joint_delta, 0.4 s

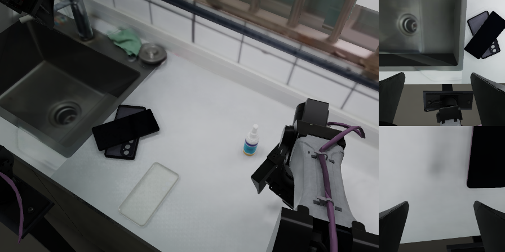R joints 15 95 67 -52 4 26, 291 -230 73, 19 -3 -98, -20 -98 -1, 86. L joints 11 85 111 -88 6 10, 270 352 315, 49 0 -87, 0 -100 0, 87. Camera -59 -235 769, 48 31 -82, 55 -84 0

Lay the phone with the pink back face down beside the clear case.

R400494512507476402501
